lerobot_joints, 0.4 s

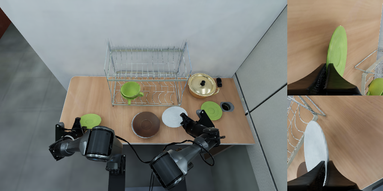R joints -59 56 -24 41 64 -25, 181 -185 110, 55 26 -79, -57 -57 -59, 6. L joints 85 83 -34 -48 61 33, 157 332 81, 66 -10 -75, 74 -8 67, 5. Camera -141 29 936, 51 -1 -86, 1 -100 1
{"right_j1.pos": -58.8, "right_j2.pos": 55.6, "right_j3.pos": -24.4, "right_j4.pos": 41.4, "right_j5.pos": 64.5, "right_j6.pos": -25.4, "right_grip.pos": 6, "left_j1.pos": 84.6, "left_j2.pos": 82.8, "left_j3.pos": -33.8, "left_j4.pos": -47.6, "left_j5.pos": 61.2, "left_j6.pos": 33.1, "left_grip.pos": 5}

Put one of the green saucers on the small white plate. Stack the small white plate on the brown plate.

{"right_j1.pos": -23.8, "right_j2.pos": 60.5, "right_j3.pos": -17.3, "right_j4.pos": 54.3, "right_j5.pos": 56.0, "right_j6.pos": -26.0, "right_grip.pos": 0, "left_j1.pos": 84.6, "left_j2.pos": 82.8, "left_j3.pos": -33.8, "left_j4.pos": -47.6, "left_j5.pos": 61.2, "left_j6.pos": 33.1, "left_grip.pos": 0}
